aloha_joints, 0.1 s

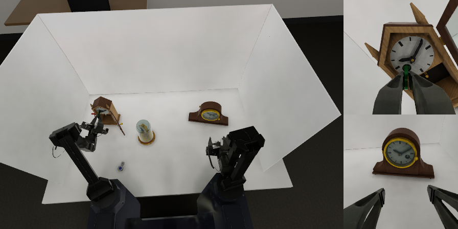R joints 12 8 91 13 -80 2, 251 -284 149, 94 -2 -33, -2 -100 0, 66. L joints 27 35 44 32 -82 30, 452 405 138, 100 -8 0, -6 -80 -60, 5. Camera -163 -31 1092, 53 -1 -85, -6 -100 -2
[0.478, 0.614, 0.774, 0.566, -1.432, 0.532, 0.07, 0.205, 0.140, 1.580, 0.231, -1.393, 0.027, 1.00]

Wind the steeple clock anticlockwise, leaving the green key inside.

[0.474, 0.615, 0.772, 0.561, -1.425, 0.076, 0.00, 0.205, 0.140, 1.580, 0.231, -1.393, 0.027, 1.00]
